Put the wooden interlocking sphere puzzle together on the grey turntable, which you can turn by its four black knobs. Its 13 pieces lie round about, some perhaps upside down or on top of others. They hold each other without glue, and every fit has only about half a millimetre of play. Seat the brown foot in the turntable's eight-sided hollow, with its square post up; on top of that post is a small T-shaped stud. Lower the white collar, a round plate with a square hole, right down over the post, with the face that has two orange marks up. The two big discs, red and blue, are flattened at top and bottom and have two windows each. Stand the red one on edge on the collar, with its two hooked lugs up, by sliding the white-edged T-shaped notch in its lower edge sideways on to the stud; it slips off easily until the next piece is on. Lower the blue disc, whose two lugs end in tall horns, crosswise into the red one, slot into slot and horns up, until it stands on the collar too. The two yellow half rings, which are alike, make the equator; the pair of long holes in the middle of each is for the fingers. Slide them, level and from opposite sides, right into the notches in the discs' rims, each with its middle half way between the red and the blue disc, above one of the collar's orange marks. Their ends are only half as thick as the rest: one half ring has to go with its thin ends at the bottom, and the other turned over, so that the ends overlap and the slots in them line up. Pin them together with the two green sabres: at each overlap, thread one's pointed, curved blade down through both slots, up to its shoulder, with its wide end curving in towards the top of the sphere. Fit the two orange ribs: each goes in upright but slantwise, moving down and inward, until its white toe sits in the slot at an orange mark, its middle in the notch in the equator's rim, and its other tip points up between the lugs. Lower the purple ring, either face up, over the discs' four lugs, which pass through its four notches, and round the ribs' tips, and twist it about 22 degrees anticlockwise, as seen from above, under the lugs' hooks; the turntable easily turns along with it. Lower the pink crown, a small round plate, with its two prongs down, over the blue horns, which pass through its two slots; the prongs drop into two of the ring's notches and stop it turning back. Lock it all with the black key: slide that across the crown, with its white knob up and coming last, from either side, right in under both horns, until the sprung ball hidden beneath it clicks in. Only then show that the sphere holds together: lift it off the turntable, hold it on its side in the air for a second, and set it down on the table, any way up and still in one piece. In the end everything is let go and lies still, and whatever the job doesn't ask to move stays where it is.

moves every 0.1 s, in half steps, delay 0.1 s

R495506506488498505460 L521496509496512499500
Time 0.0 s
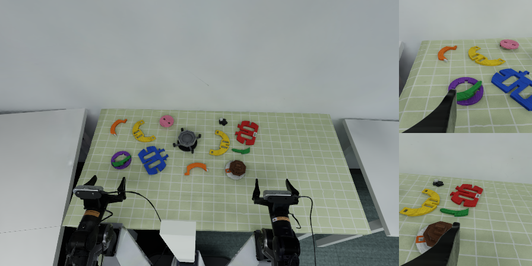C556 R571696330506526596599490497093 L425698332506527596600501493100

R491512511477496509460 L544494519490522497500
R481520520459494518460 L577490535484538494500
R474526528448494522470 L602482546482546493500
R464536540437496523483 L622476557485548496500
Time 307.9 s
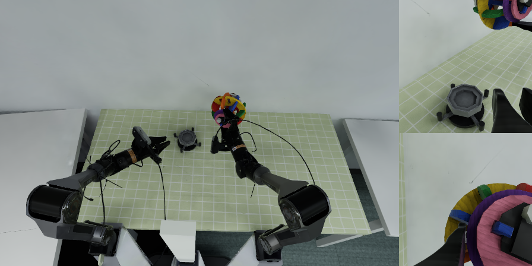C556 R530679388475506597500400507090 L475689368577524559561502420018

R502472501513500500490
R502474501511500499490
R500482500508500499490
R500488500
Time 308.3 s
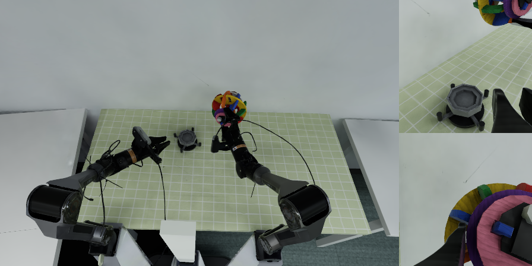C556 R530676389475502597500400502090 L475689368577524559561502420018

R500492500
R500496500
hold
hold
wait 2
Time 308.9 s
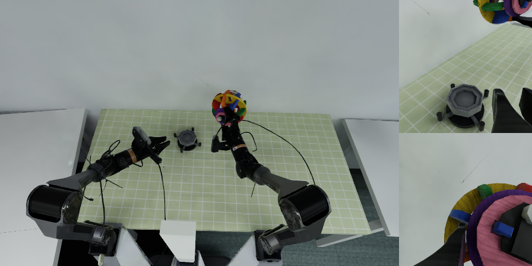C556 R530676389475501597500400501090 L475689368577524559561502420018

hold
hold
hold
hold
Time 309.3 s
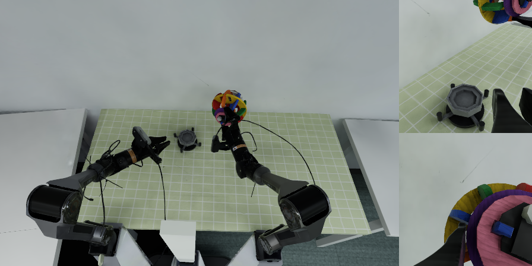C556 R530676389475501597500400501090 L475689368577524559561502420018

hold
hold
hold
hold
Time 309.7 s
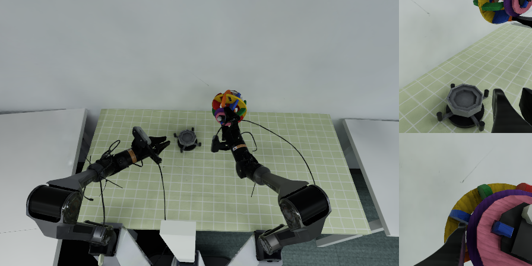C556 R530676389475501597500400501090 L475689368577524559561502420018

hold
hold
hold
R500502503490500510490
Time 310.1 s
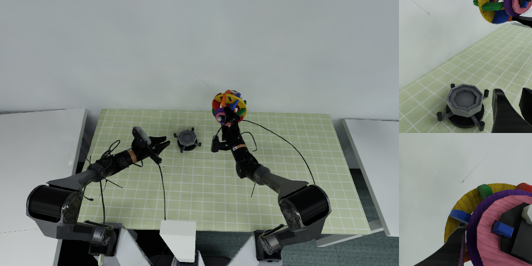C556 R530676389475501597500400501090 L475689368577524559561502420018

R501508506481498520490
R502516510468500536490
R505524512456500547490
R506530515448504553490
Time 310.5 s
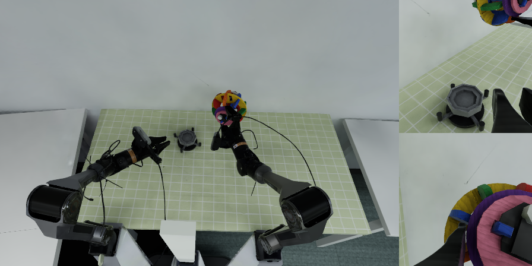C556 R530677390475510596514402514090 L475689368577524559561502420018

R507534516442506558490
R504536517439510558490
R506538515439514558490
R506540515438520555490
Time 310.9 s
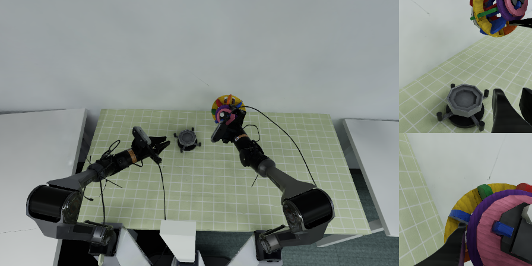C556 R532681393474531591545420540090 L475689368577524559561502420018

R506546518435524553490
R506554518432528550490
R506562515429532551490
R507564514429538548490
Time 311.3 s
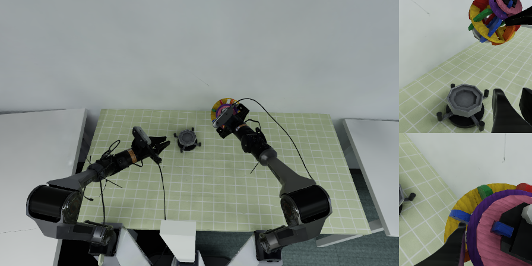C556 R533685397475554580573457552090 L475689368577524559561502420018

R507566511431540542490
R509568508431544539490
R509572505431548536490
R507574501444538527490
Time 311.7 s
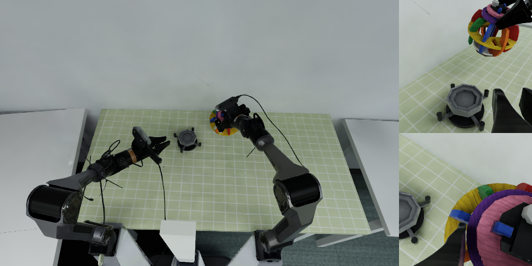C556 R533691400478572566589487543090 L475689368577524559561502420018

R505576494458528517490
R503570490472516508490
R502562488482508503490
R502550488486504501490
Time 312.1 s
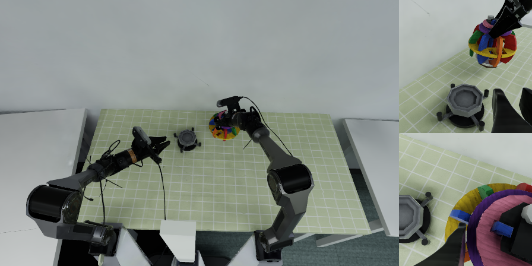C556 R534699401481579558594498534090 L475689368577524559561502420018

R502544488489502501490
R502538488490502500490
R500532487492502501490
R499528486490502502490
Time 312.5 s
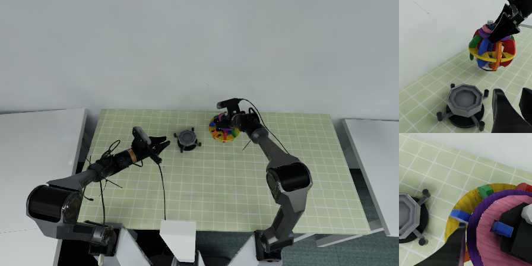C556 R534702401481579558594498533090 L475689368577524559561502420018

R499526486489502501490
R499524486489502501490
R499524486489502501490
R497522487490502500490
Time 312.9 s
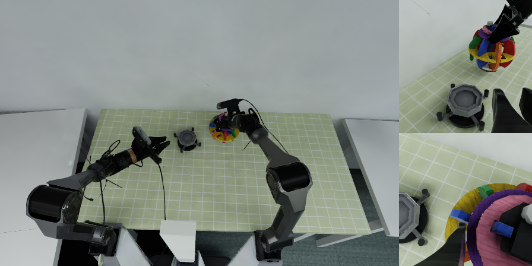C556 R534703401481580557594498533090 L475689368577524559561502420018

R499518489492502501490
R499512492
R500506497
hold
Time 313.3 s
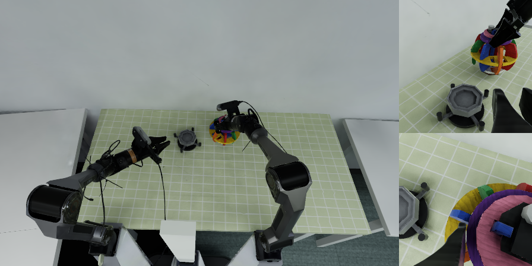C556 R535705400482582555595500532090 L475689368577524559561502420018

hold
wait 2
R499504502
R499510502
R499512502
